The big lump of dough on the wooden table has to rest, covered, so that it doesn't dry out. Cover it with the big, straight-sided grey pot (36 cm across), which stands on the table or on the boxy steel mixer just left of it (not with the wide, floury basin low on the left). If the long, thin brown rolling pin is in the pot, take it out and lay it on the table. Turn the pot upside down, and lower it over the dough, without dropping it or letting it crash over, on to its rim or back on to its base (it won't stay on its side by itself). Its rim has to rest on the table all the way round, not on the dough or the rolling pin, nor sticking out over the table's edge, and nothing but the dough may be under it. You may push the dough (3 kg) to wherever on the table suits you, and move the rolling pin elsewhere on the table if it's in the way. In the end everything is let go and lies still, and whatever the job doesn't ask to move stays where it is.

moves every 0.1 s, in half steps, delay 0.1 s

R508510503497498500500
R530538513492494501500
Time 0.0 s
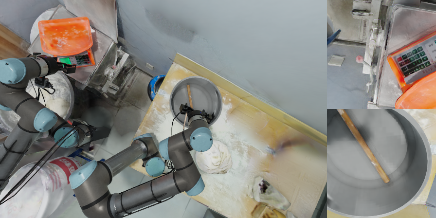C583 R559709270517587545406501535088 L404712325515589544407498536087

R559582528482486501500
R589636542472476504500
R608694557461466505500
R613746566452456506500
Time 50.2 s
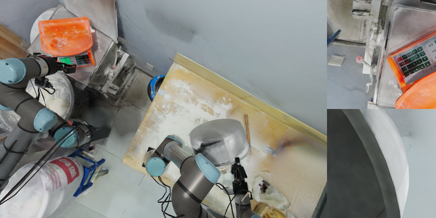C583 R621726204494506600497400506014 L404712325515589544407498536087

R515510467508500503490
R515512467508500503490
R516514462508500503490
R517514461508498503490
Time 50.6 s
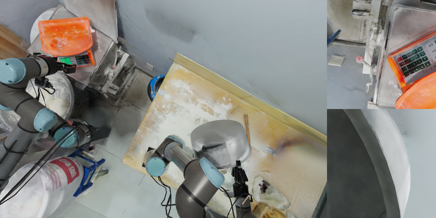C583 R623727200494503600499400503014 L404712325515589544407498536087

R513512467506498505490
R514512465506498505490
R514514465508500503490
R515516464508500503490
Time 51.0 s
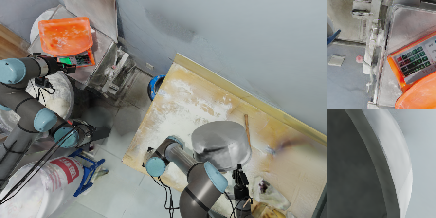C583 R625728196493500600500400500014 L404712325515589544407498536087

R517518461509500504490
R514514468508500503490
R514516468508500503490
R514516468508500503490
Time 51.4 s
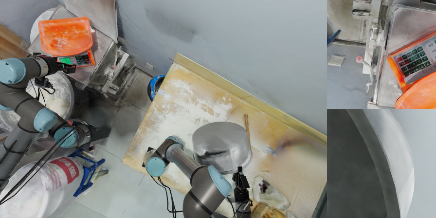C583 R627730191493497600502400497014 L404712325515589544407498536087

R515518464508500503490
R516520462509500504490
R513518470508500503490
R514518468508500503490
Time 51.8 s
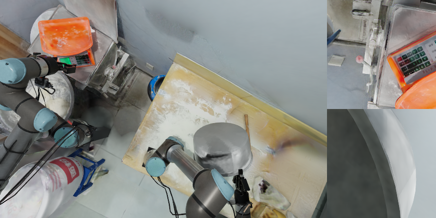C583 R628732187493493600503400493014 L404712325515589544407498536087

R514520468508500503490
R517522465508500503490
R516524462508500503490
R513520470506500502490
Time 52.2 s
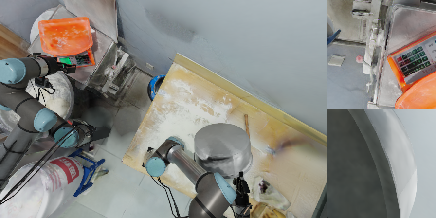C583 R630734183493490599505401490014 L404712325515589544407498536087

R513522470508500503490
R513524470508500503490
R515526467508500503490
R517528465509500504490
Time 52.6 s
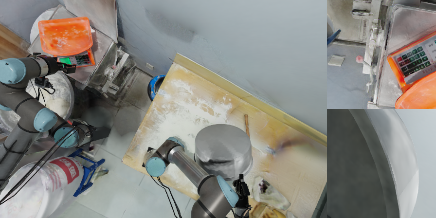C583 R632737180494486599506401487014 L404712325515589544407498536087

R512522471508500503490
R512526474508500503490
R511530476508500503490
R511534476509500504490
